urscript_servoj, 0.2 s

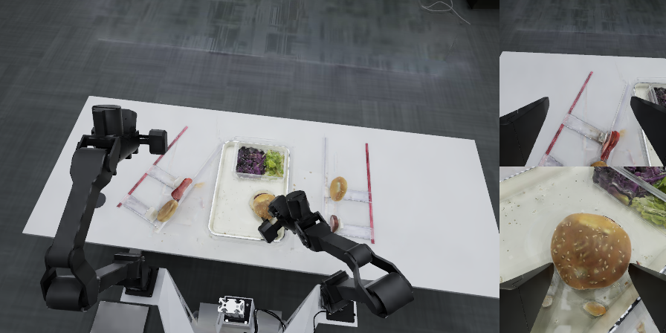R joints 31 81 21 12 -11 -13, 250 -100 39, 47 50 -73, 74 -67 2, 77. L joints 0 70 73 -45 0 0, 349 294 298, 74 1 -67, 2 -100 1, 86. Camera -91 -36 999, 46 3 -89, 9 -100 2
servoj([0.5412, 1.4092, 0.3654, 0.2112, -0.1842, -0.2209]) # right
rq_move(28) # right
servoj([0.0072, 1.2170, 1.2784, -0.7924, 0.0025, -0.0069]) # left
rq_move(0) # left

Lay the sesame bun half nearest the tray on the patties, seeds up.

sync()
